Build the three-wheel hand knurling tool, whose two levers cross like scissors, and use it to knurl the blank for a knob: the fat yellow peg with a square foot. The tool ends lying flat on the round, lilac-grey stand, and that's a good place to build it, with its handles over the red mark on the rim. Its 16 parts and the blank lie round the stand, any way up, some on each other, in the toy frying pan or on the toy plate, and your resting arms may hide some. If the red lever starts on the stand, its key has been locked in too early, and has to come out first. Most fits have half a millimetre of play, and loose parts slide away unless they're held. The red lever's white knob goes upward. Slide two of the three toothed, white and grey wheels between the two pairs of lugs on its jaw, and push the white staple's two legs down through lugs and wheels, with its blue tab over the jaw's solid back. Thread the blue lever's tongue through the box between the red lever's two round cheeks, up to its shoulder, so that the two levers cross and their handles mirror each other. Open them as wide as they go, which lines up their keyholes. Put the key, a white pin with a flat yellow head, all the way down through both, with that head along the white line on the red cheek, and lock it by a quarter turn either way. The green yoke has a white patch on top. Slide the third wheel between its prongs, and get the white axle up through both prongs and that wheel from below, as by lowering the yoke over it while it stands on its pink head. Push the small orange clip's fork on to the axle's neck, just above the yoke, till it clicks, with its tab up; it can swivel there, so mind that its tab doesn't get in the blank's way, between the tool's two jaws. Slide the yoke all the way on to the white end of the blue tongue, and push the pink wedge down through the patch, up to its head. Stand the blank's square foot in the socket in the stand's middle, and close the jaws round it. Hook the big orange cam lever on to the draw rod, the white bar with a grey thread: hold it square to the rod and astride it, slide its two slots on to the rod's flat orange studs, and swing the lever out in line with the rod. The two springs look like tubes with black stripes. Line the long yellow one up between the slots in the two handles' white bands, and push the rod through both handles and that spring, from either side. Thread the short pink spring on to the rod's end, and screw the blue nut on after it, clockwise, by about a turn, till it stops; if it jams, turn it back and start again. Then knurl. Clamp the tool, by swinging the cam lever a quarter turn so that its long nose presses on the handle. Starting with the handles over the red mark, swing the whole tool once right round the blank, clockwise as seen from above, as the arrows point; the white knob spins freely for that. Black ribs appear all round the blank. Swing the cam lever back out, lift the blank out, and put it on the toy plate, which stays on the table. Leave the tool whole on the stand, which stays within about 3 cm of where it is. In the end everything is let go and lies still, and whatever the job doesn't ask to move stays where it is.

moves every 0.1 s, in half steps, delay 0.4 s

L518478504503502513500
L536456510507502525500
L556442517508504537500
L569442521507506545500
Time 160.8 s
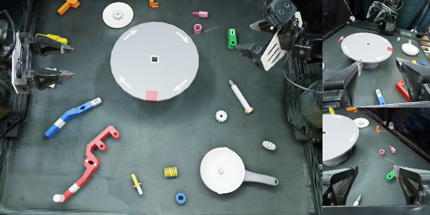C571 R549653353439559553438506422066 L448641327597518516519481404065

L571446521505508546500
L571448521502508546500
L569450518502510546500
L569450518504512545500
L565450519503512540500
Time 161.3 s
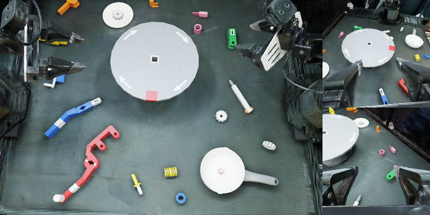C571 R549653353439559553438506422066 L458633330588545513519492402065

L563452520502512539500
L559452518502514536500
L556452517503514533500
L548456516503514533500
L543458513503516533500
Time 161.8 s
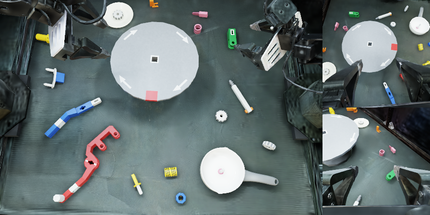C571 R549653353439559553438506422066 L473626333566574506511499401065

L526462511502510519500
L509472506
L502474503
L500474503501500494500
L500474503500498493500
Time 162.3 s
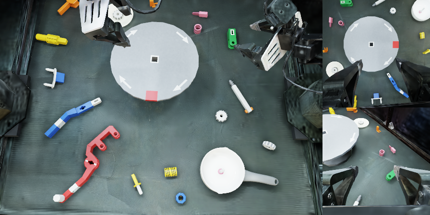C571 R549653353439559553438506422066 L483622336543590501500501400065

L501474504501498492500
L500480500501500494500
L500482500
L498488501
L498494501
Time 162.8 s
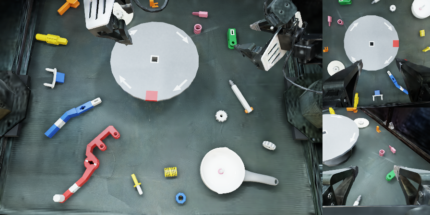C571 R549653353439559553438505422066 L483621336543590501500501400065

hold
hold
hold
hold
hold
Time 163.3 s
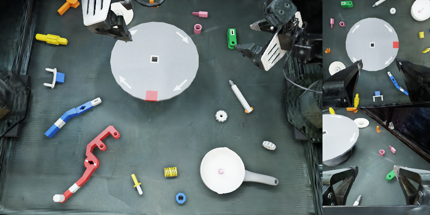C571 R549653353439559553438505422066 L483619336545590501500501400065

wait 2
L522498486499506486500
L542498473498512471500
L566522455496516465500
L581544441493520465500
L585556433494518469500
L583566437492514473500
L572566442494510479500
L562562450497508482500
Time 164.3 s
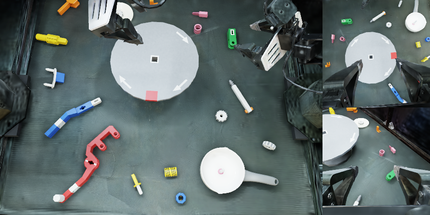C571 R549653353439559553438506422066 L493619331562578496491502400065

L548554458496504485500
L539546465497502487500
L522536476498500494500
L508528484
L501522489
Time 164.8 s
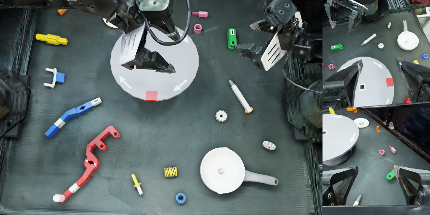C571 R549653353439559553438506422066 L509628321576564488484502401065

L498522491
L498524491
L498520491
L497518490
L498510494
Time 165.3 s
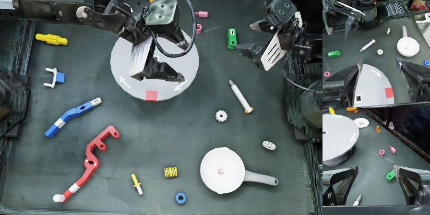C571 R549653353439559553438506422066 L512629319579561488484502401065

L499506498
hold
hold
hold
L477522483513516507500
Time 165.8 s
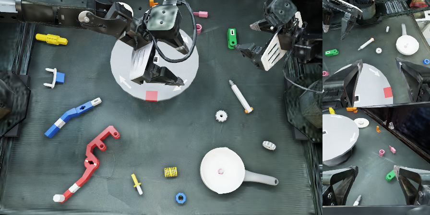C571 R549653353439559553438506422066 L512632318578562488483501401065

L453538465527532515500
L423558443537546522486
L405562429539554525486
L396568423538558526492
L396572426536560528500
L395574429536564528500
L394574427536566528500
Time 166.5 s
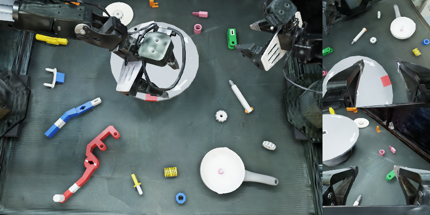C571 R549653353439559553438506422066 L503641311567572484463514408056

L395574429535568529500
L395576429535570529500
L399576434533572530500
L401576437533574530500
L410570445532570528500
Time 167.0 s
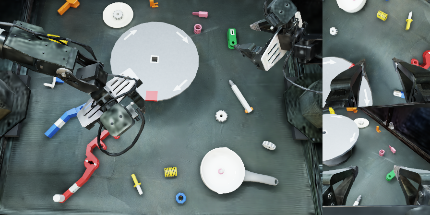C571 R549653353439559553438506422066 L478660292537591481418523448052

L418566452529566525500
L435552464526558521500
L447542473523552520500
L469524489514530512500
L489506496506512505500
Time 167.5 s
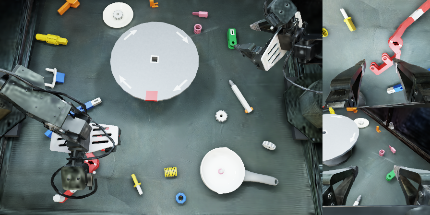C571 R549653353439559553438506422066 L457676278510599491401510505052

hold
hold
hold
L503498500
hold
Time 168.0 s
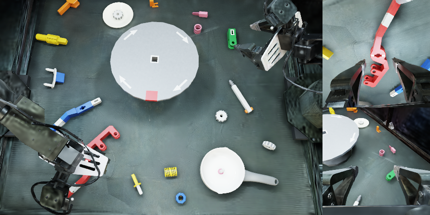C571 R549653353439559553438506422066 L450681275500600499404501527052

hold
hold
hold
L501516502
L500532503
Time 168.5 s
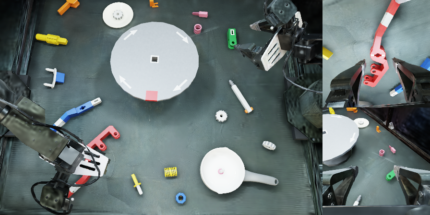C571 R549653353439559553438506422066 L450681275500600500404500528052

L498540504
L494542509
L493540508
L492538509
L493524508
L492514509
L492508509
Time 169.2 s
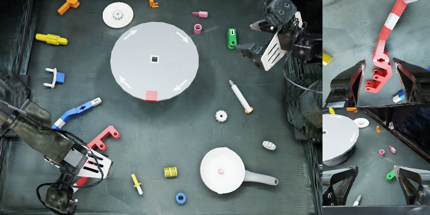C571 R549653353439559553438506422066 L451687274501600499404501528052

L490508510
L492506509
L493506508
L495504506
L496504505
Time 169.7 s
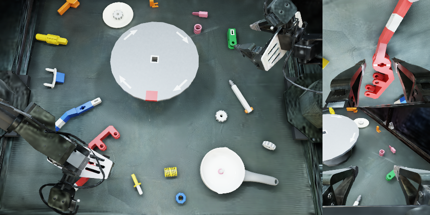C571 R549653353439559553438506422066 L451690274501600499404501528052

L498502504
hold
hold
hold
L500498500500500500460
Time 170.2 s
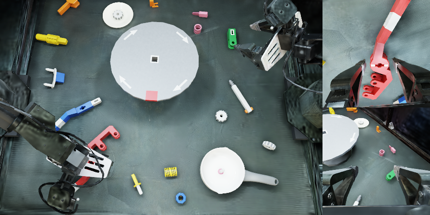C571 R549653353439559553438506422066 L450691275500600500404500528052

L500500500500500500460
L500500500500500500463
L502498499500500500465
L502498499500500500465
L500500500500502500465
hold
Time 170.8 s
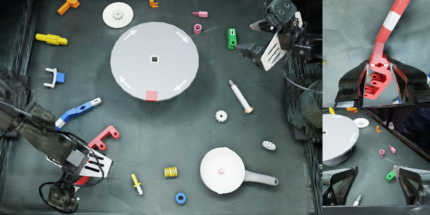C571 R549653353439559553438506422066 L450691275500600500404500528036

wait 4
L502480499
L499462498
L504438499498498494490
L510422497493496488490
L524400515490486480490
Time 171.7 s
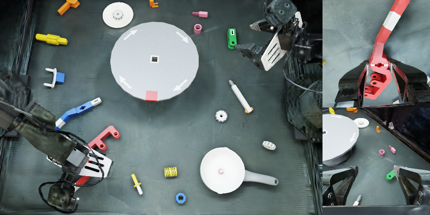C571 R549653353439559553438506422066 L450690276500600500404500529036

L536382530487478477490
L549380558489468479490
L560384572490460480490
L568400589492454486490
L573410595494452489490
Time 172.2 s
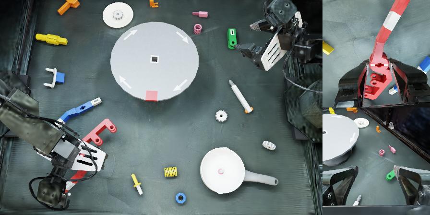C571 R549653353439559553438506422066 L451674278507600496403508523036

L576424603495450494490
L580432605496450495490
L581448609498450501490
L582460614498452504490
L583472615498454507490
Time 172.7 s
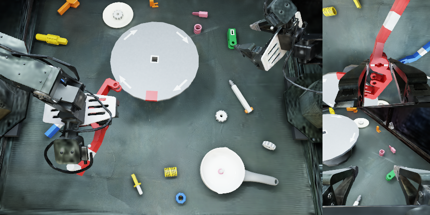C571 R549653353439559553438506422066 L465654298517598496402517490036

L583482615498454507490
L575502604497460510490
L568518592499466511490
L551534564497476512490
L534542542497482512490
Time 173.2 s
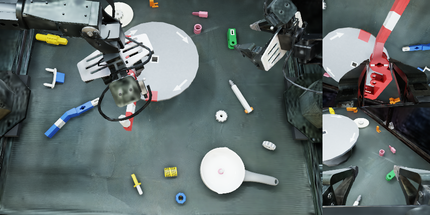C571 R549653353439559553438506422066 L480648321513599500410512458036

L521536517499490508490
L514528505
L510520500
L509516498
L504518499
